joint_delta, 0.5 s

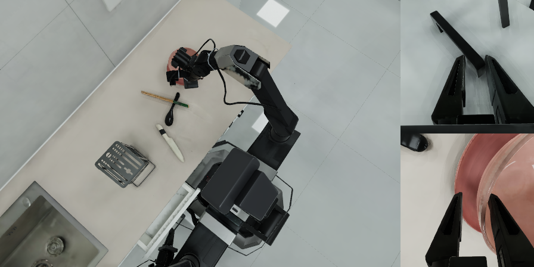R joints 9 121 -82 20 -7 -39, 450 -276 58, 36 -2 -93, 67 -69 27, 22. L joints 55 176 -31 -6 -54 -94, 103 316 -128, 34 -82 -46, 18 54 -82, 20. Camera 142 39 995, 12 -16 -98, -80 -60 0

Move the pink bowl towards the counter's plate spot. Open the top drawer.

R579425577492349510501 L499500500499499499480
